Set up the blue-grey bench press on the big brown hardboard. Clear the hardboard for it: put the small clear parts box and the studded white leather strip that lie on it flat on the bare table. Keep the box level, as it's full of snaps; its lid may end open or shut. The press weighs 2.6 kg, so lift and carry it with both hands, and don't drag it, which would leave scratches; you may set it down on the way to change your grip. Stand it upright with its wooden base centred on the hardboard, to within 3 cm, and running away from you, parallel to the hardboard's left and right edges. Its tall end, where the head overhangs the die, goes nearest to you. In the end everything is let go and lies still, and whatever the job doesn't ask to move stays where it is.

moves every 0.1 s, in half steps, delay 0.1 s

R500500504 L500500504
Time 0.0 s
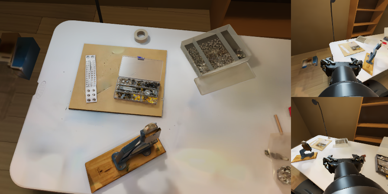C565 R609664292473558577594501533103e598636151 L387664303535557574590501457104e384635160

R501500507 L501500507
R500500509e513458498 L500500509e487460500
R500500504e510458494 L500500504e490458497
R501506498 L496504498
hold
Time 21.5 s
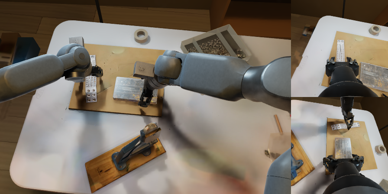C565 R494726361469593519511484598103e573602300 L444730380497594535599499512066e394615295

R503500520 L500502500502500501460
R500500521 L499504497500500500460
R500510509493500501500 L497504496500500500460
R500518500486500501500 L497504496500500500460
R501514503490500502500 L497504496500500500460
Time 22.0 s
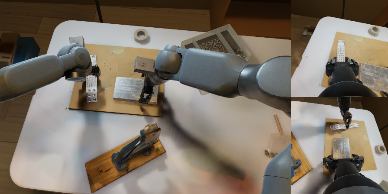C565 R494727364468594515511488599103e571603301 L444729381497593536599499512044e394615295

R501512503487500502500 L497504496
R498516495481500501500e485534508 L497504496
R501512503487502500500e488534505 L499504497
R498504504495502502460 L499504497
R496500503499500502460 L497504496
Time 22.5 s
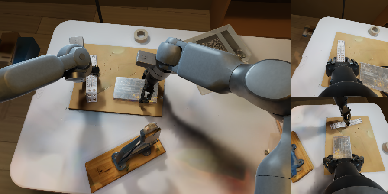C565 R494730363467594504511500599100e568609302 L444729381497593536599499512044e394615295

R498502499500500500460 L497504496
R498502499500500500460 L499504497
R498502499500500500460 L499504497
R496492498 L497494496
R498484499 L497486496
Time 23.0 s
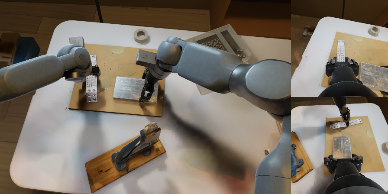C565 R494730364467594504512500599098e568609302 L444729381497593536599499512044e394615295

R498468499 L500470500
R498454504 L503454506
R499464506 L506462510
R498484504 L506480510
R500494500 L505490507
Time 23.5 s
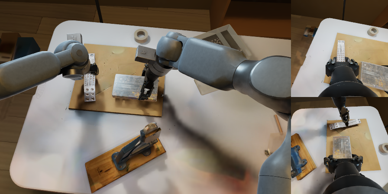C565 R494724363468595504511500599098e569605302 L443724380496594535599500512044e392612294

R499494502 L503490506
R499494502 L503490506
R499494502 L505490507
R501494503 L505492507
R499496502 L502494505
L501496503
hold
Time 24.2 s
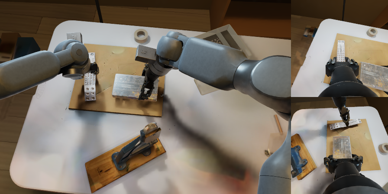C565 R494724363467594504511500599098e569605301 L444723380496593536599499512044e392612294

hold
hold
R512500495 L494500490
R522500489 L488500480498502499490
R526500489 L485502476
R525502486 L485502476
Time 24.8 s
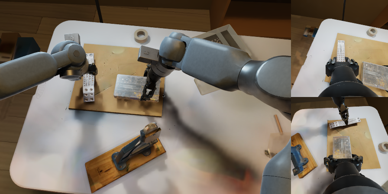C565 R496723362467594504512500599098e571604301 L442723378497593536599499511044e390612292

R525502486500496500490 L486502475499504502490
R528502486 L485502474
R528502486 L486504472
R522502489 L489504478
R522502489 L489502478500502500490
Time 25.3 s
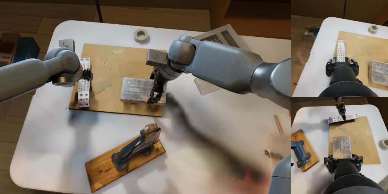C565 R503723359467594503510500599098e577602299 L439723373497593536600499510044e385611288

R525502486 L485502476
R530502487500498500490 L483504473498504499490
R528502486 L486504472
R525502486 L485502474
R526502485 L487502473499502502490
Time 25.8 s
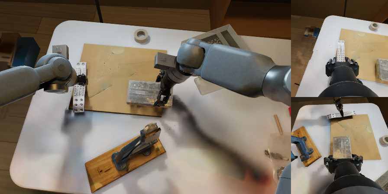C565 R509723356467594503510500600098e582601296 L435723367499593536600499508044e380610284

R526502485500498500490 L486502475
R528502486 L486504472498504499490
R528502486498498499490 L483504473
R525502486 L485504474e488488484
R525500486 L487502473499502502490e490486485
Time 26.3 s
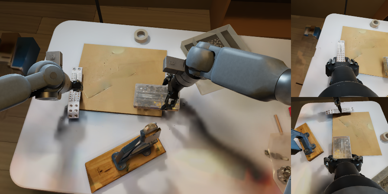C565 R515723353467594502508501600098e587599294 L431723361499594535600499506044e375609278

R528502486500498500490 L485500474
R528502486 L483502473499504502490
R529502484 L483504473
R526502485500498500490 L487504473
R525502486 L487504473498502499490
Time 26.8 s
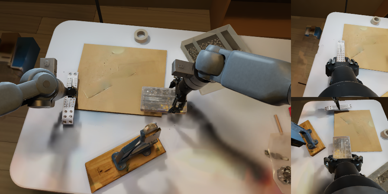C565 R522723349467594502507500600098e592598291 L427723355499593536600500504044e372608274

R526502485 L487502473
R526502485500498500490 L486504472498504499490
R527502483 L486502472
R526502485e522504485 L485504474
R526502485500498500490e522506485 L487502473e491490484
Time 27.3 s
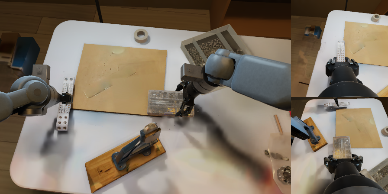C565 R528723346467594502506500600098e596596287 L423723349500594535600499502044e367608267

R524502485 L486502472497504501490e490488481
R523502483498496499490 L485502474
R526502485 L486504472
R525500486 L487504473500502500490
R526502485 L487502473
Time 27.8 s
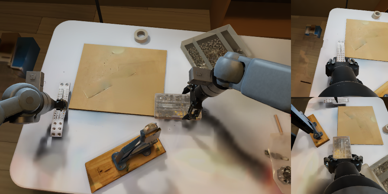C565 R534723343467594501505500600098e601596284 L419723344501594535600499500044e364607261

R526502485 L487504470498504499490
R527502483 L486504472
R529502484500498500490 L486504472e492492477
R526502485 L489502474497502501490e493492480
R525502484 L489504478
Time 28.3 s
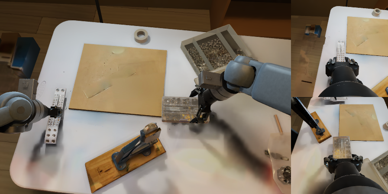C565 R541723340467594501504500600098e605595280 L416723337502594535600499498044e361607254

R525502484499498502490 L488508480500502500490
R527504483 L487512477
R528504486 L489512474
R524502485500498500490 L492510477498502499490
R521506486 L493514483
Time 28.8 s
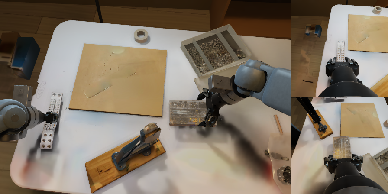C565 R547723337466594501503500600098e609595276 L413724333502594535600499497044e359608249

R520510488 L494516486e501492503
R518512487 L496516486e503490506
R516512488 L496512491
R515512490 L497510494
R513512489 L496512491
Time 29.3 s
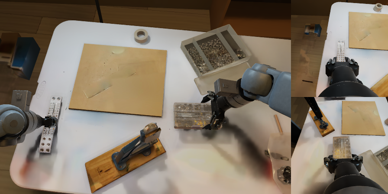C565 R552724334466594501502500600098e611595273 L411727331502594535600499496044e359607248

R509508491 L496510491
R506510492498498499490 L498510492
R504514493 L498510495
R507516495e505514498 L497510494
R507514495e506514497 L497510494
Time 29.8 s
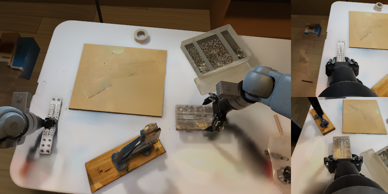C565 R553726333466594500501500600098e612596273 L411728330503594535600499496044e359607248

R506512497 L497510496e505490512
R506512497 L498510495e504490514
R508512498 L496506498
R508512498 L496506498
R506510497 L498506499
